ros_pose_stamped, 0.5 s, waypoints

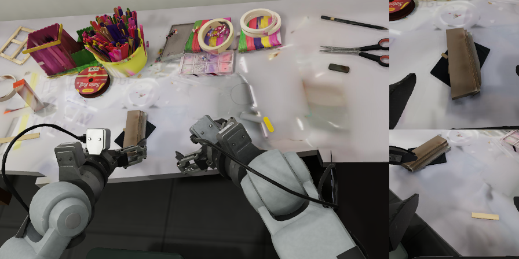R 570 30 84, 56 59 -58, 73 -69 1, 100. L 577 203 54, 76 3 -64, 5 -100 1, 100. Camera 146 -198 851, 48 25 -84, 12 -97 -22
right_pose: {position: {x: 0.5702, y: 0.0298, z: 0.0837}, orientation: {x: -0.815, y: -0.352, z: -0.424, w: 0.180}}
right_gripper: {position: 0.1004}
left_pose: {position: {x: 0.5769, y: 0.2029, z: 0.0538}, orientation: {x: -0.906, y: -0.024, z: -0.422, w: 0.006}}
left_gripper: {position: 0.1004}

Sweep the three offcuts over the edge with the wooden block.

right_pose: {position: {x: 0.5820, y: 0.0447, z: 0.0774}, orientation: {x: -0.811, y: -0.373, z: -0.410, w: 0.188}}
left_pose: {position: {x: 0.5880, y: 0.2035, z: 0.0462}, orientation: {x: -0.911, y: -0.027, z: -0.411, w: 0.011}}
